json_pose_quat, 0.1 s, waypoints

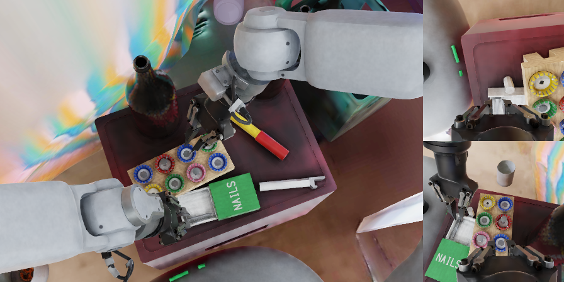R 389 -79 443, -13 48 -87, 97 26 0, 16. L 276 -29 366, -3 -36 -93, 100 -9 0, 15. Camera 136 -25 1389, 25 -10 -96, -36 -93 0
{"right": {"position": [0.389, -0.079, 0.443], "rotation": [0.205, -0.588, -0.766, -0.158], "gripper": 0.016}, "left": {"position": [0.276, -0.029, 0.366], "rotation": [0.124, 0.726, 0.662, -0.135], "gripper": 0.015}}

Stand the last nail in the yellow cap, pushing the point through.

{"right": {"position": [0.390, -0.080, 0.443], "rotation": [0.203, -0.589, -0.766, -0.158]}, "left": {"position": [0.278, -0.032, 0.357], "rotation": [0.119, 0.729, 0.661, -0.135], "gripper": 0.016}}
